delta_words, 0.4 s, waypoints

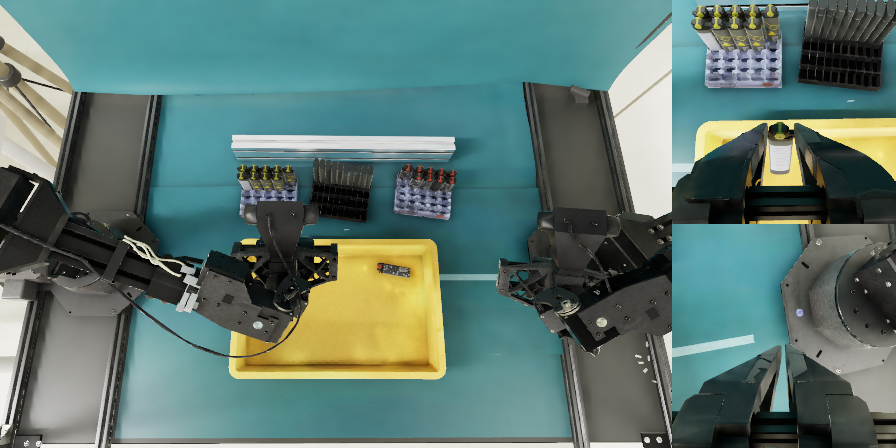R 341 634 122, 29 82 49, 96 -24 -17, 2. L -70 643 170, -2 74 67, 100 3 0, 19. Camera 806, 1 96 29, 100 -1 0

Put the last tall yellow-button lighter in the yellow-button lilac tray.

R right 0 tipaway 0 close 1 L left 19 down 1 away 21 tipaway 3 tipright 1 close 15
